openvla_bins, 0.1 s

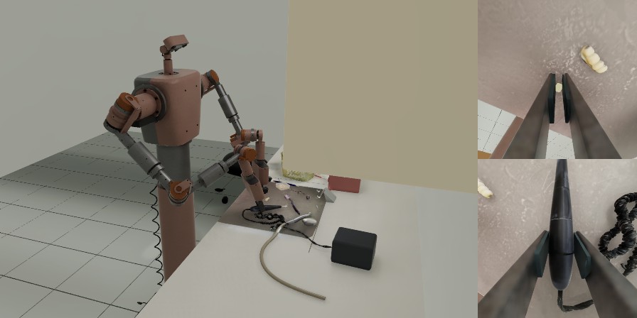R 97 213 1845, 32 85 42, 30 33 -90, 28. L 100 165 1994, 1 94 34, 25 33 -91, 7. Camera 859, 0 -94 -34

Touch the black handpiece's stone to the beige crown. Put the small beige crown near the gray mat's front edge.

128 130 128 128 128 128 0 128 129 128 128 128 128 0
